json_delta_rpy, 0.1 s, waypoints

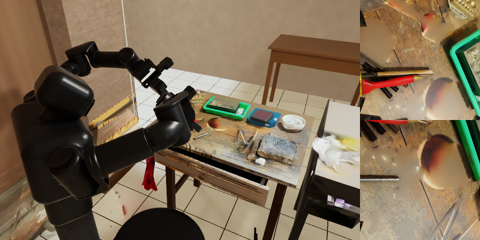R 591 -2 75, 66 0 -76, 0 -100 0, 91. L 549 152 165, 56 0 -83, -2 -100 -1, 80. Camera -58 -822 765, 48 70 -53, 82 -57 0

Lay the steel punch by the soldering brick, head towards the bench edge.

{"right": {"position": {"x": 17.4, "y": 0.8, "z": -21.2}, "rotation": {"roll": 0.2, "pitch": 0.0, "yaw": 0.1}, "grip": 0.28}, "left": {"position": {"x": 0.0, "y": -0.1, "z": 0.0}, "rotation": {"roll": -0.1, "pitch": 0.1, "yaw": 0.4}, "grip": 0.86}}
